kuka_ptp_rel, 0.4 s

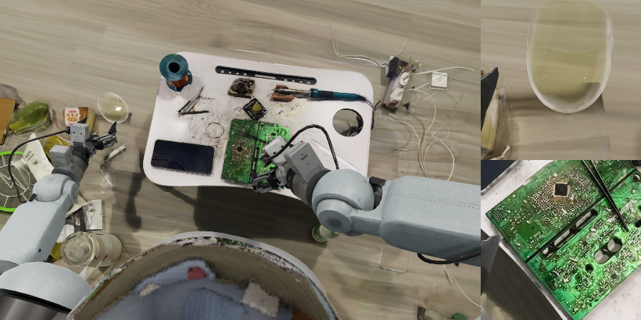R joints 34 43 -93 130 98 -22 33, 356 -3 380, 35 46 -82, 80 -60 0, 92. L joints 78 -52 -26 -67 -43 -11 7, 426 517 127, 86 8 -50, 9 -100 0, 92. Camera 128 0 1218, 24 6 -97, 24 -97 0

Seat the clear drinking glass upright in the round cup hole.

R: PTP_REL {A1 0.16, A2 -0.71, A3 -0.03, A4 0.36, A5 0.46, A6 -0.10, A7 0.62}
R: GRIP(92.2)
L: PTP_REL {A1 -0.63, A2 -0.24, A3 0.30, A4 1.25, A5 0.16, A6 -0.52, A7 0.52}
